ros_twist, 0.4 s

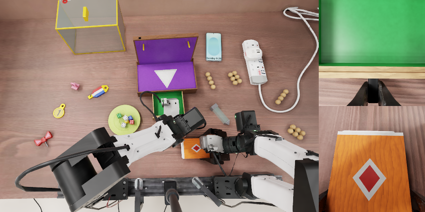R 137 -125 19, 0 71 -70, 100 1 0, 74. L 238 -5 30, 41 2 -91, 5 -100 0, 10. Camera 63 33 785, 30 0 -95, -1 -100 -1

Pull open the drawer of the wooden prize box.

right_twist: {linear: {x: 0.000, y: 0.000, z: 0.000}, angular: {x: 0.00, y: 0.00, z: 0.00}}
right_gripper: {position: 0.068}
left_twist: {linear: {x: -0.001, y: 0.000, z: 0.000}, angular: {x: 0.00, y: 0.00, z: 0.00}}
left_gripper: {position: 0.000}
